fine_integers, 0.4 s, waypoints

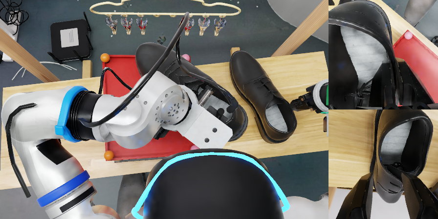R 248 -290 132, 6 18 -98, -36 92 14, 33. L 182 -18 291, -6 -41 -91, -75 62 -24, 4. Camera 96 43 794, 22 -1 -98, -3 -100 0
24771,-28993,13214,-5427,29908,2480,3343,18213,-1786,29062,11574,-26235,5322,377

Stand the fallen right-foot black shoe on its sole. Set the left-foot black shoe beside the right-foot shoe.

24862,-28973,13184,-5421,29921,2445,3430,16974,-7433,26974,7753,-26349,4241,0
